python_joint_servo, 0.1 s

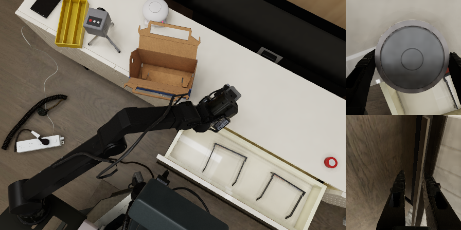R joints 63 167 -70 -69 -65 -63, 221 37 -156, 75 0 -66, 66 -2 75, 22. L joints -40 137 -126 23 24 -5, 498 -3 45, 50 -18 -84, -33 -94 0, 81. Camera 277 43 869, 15 9 -98, 51 -86 0
right.servo_j([1.104, 2.908, -1.225, -1.205, -1.135, -1.102])
right.gripper.move(0.022)
left.servo_j([-0.702, 2.392, -2.207, 0.394, 0.425, -0.079])
left.gripper.move(0.081)

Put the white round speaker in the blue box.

right.servo_j([1.108, 2.865, -1.124, -1.249, -1.081, -1.088])
left.servo_j([-0.710, 2.366, -2.201, 0.405, 0.427, -0.080])
left.gripper.move(0.066)
